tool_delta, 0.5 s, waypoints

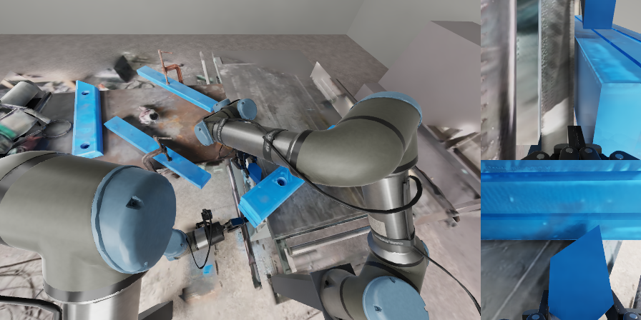R 116 673 390, 48 71 -52, -74 0 -67, 51. L 100 713 175, 92 -4 39, -5 -100 0, 0. Camera 705, 8 84 54, 100 -9 0

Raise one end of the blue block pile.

R498500504500500500459 L501517503499500502500
